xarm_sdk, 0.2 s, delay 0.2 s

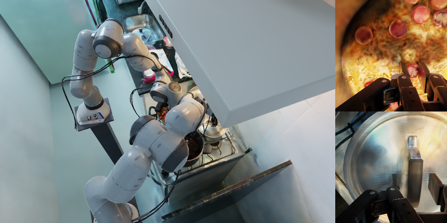R 637 -52 159, 1 0 -100, 52 85 0, 41. L 448 113 44, -1 1 -100, 65 76 0, 17. Camera 172 -550 1223, 19 52 -83, 94 -35 -1
right.set_servo_cartesian([636.9, -51.5, 159.3, 179.8, 0.3, 148.7])
right.set_gripper_position(394)
left.set_servo_cartesian([448.0, 113.5, 43.9, 180.0, -0.7, 139.8])
left.set_gripper_position(168)

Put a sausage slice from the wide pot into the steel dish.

right.set_servo_cartesian([636.3, -51.7, 200.3, 179.8, 0.2, 148.8])
right.set_gripper_position(390)
left.set_servo_cartesian([447.1, 113.6, 98.4, 180.0, -0.8, 139.8])
left.set_gripper_position(170)
